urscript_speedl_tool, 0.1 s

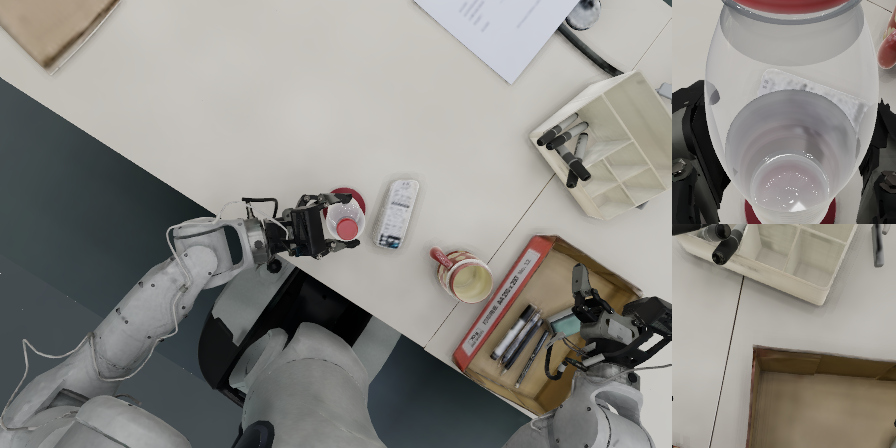R 452 600 -190, 36 54 76, 90 0 -43, 120. L 25 653 -99, 95 26 18, 19 0 -98, 68. Camera 803, 0 99 -16, 100 0 0

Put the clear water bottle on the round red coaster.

speedl(in_tool([0.000, 0.000, 0.000, 0.00, 0.00, 0.00]), a=5) # right
rq_move(0) # right
speedl(in_tool([-0.024, 0.000, 0.005, 0.00, 0.00, 0.00]), a=5) # left
rq_move(195) # left
